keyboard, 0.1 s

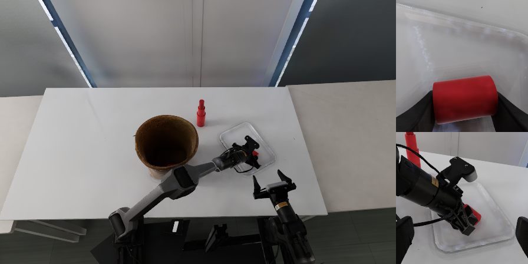R 293 907 323, -19 29 94, 97 -8 22, 100. L 280 1050 488, 57 71 42, 65 -6 -76, 52. Camera 1073, 1 86 50, 100 -1 0

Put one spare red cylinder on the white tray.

L> a1 f1 z13
